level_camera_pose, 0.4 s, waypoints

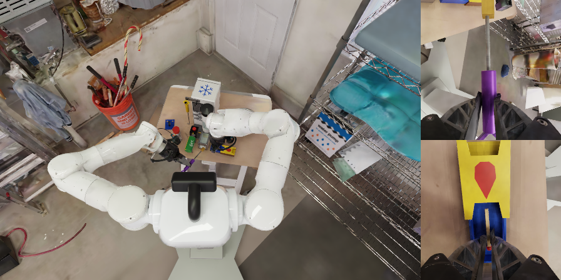R 38 1182 556, -1 100 0, -30 0 -96, 3. L -103 1071 412, 70 65 -29, 52 -74 -42, 16. Camera 1199, 0 89 45, 100 0 0
R510795389499600500470500404003 L474768353570565471552426458016

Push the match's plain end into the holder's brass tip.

R510794390500600501471501404000 L474768353570565471552426458000
